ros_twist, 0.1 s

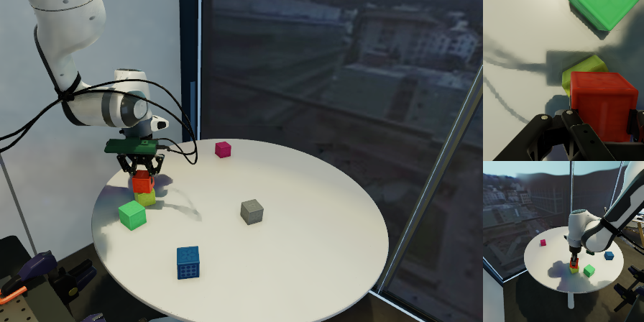R 527 233 82, 0 0 -100, -68 74 0, 45. Camera 123 -460 578, 70 54 -47, 64 -77 8

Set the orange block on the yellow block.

twist: {linear: {x: 0.008, y: 0.006, z: -0.014}, angular: {x: 0.00, y: 0.00, z: 0.00}}
gripper: {position: 0.073}
